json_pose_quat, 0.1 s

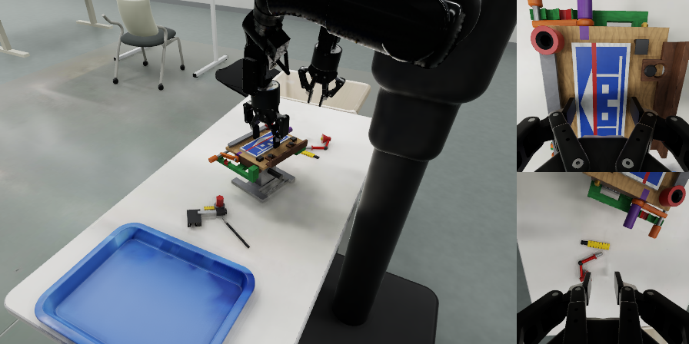R 286 -129 205, 14 -5 -99, 98 13 14, 32. L 341 66 147, -3 -3 -100, -98 20 2, 72. Camera -76 807 677, 41 -69 -60, -86 -52 1
{"right": {"position": [0.286, -0.129, 0.205], "rotation": [0.071, 0.660, 0.748, 0.029], "gripper": 0.032}, "left": {"position": [0.341, 0.066, 0.147], "rotation": [0.020, 0.631, -0.776, 0.002], "gripper": 0.072}}

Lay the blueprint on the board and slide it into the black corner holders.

{"left": {"position": [0.340, 0.066, 0.146], "gripper": 0.071}}
